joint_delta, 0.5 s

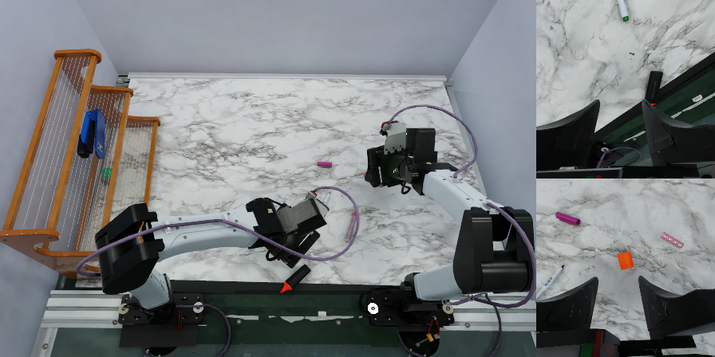R joints 1 81 45 -12 -15 -11, 342 -259 68, 60 27 -75, 32 -94 -9, 64. L joints -70 92 64 -42 -11 -24, 130 6 75, 29 -24 -93, -69 -73 -3, 64. Camera -165 39 951, 49 0 -87, 0 -100 0

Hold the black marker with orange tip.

R497559545515494437499 L446611606429540467501
